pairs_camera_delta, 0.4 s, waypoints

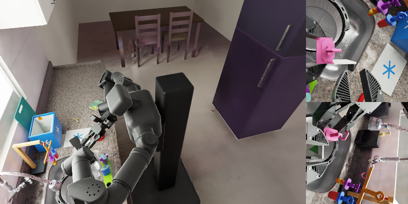R -435 276 1153, -63 76 -18, -72 -47 52, 34. L -422 360 1123, -37 38 85, 70 -49 52, 47. Camera 1164, 0 -73 -69

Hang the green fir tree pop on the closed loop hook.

R: position x=-5 y=-6 z=-10 rotation rx=+0.3 ry=-9.8 rz=-8.7 grip=+6 | L: position x=-4 y=+1 z=+0 rotation rx=+0.0 ry=+5.5 rz=+5.1 grip=-46
